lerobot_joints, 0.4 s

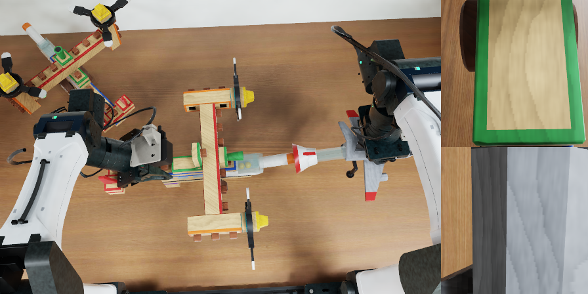R joints 1 92 91 -90 14 91, 269 -281 231, -3 -24 -97, -100 -1 3, 34. L joints 1 90 67 -68 45 91, 266 135 184, 0 -72 -70, -100 -2 1, 32. Camera 30 27 893, 36 -1 -93, -5 -100 -1
{"right_j1.pos": 1.2, "right_j2.pos": 92.1, "right_j3.pos": 90.9, "right_j4.pos": -90.2, "right_j5.pos": 13.9, "right_j6.pos": 91.5, "right_grip.pos": 36, "left_j1.pos": 0.9, "left_j2.pos": 90.2, "left_j3.pos": 67.1, "left_j4.pos": -67.5, "left_j5.pos": 45.3, "left_j6.pos": 90.8, "left_grip.pos": 33}

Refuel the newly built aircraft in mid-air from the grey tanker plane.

{"right_j1.pos": -4.3, "right_j2.pos": 91.5, "right_j3.pos": 92.7, "right_j4.pos": -90.1, "right_j5.pos": 19.0, "right_j6.pos": 86.3, "right_grip.pos": 0, "left_j1.pos": 1.0, "left_j2.pos": 90.4, "left_j3.pos": 67.3, "left_j4.pos": -67.9, "left_j5.pos": 45.1, "left_j6.pos": 91.7, "left_grip.pos": 0}
